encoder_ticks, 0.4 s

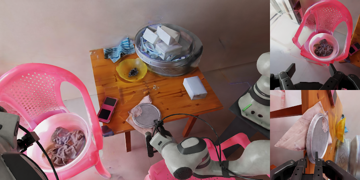R joints -39 -84 118 -110 21 128 13, 277 -5 14, 77 -41 -49, 43 -23 87, 20. L joints 6 -63 5 -160 0 126 7, 352 525 412, 49 -1 -87, 1 -100 1, 88. Camera -9 397 947, 45 -40 -80, -66 -75 0
1609,1092,3390,799,2290,3500,2197,20,2114,1331,2100,222,2047,3483,2129,88

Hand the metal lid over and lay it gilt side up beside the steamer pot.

1630,1159,3345,739,2255,3506,2088,0,2046,1414,2032,262,1993,3450,2067,88
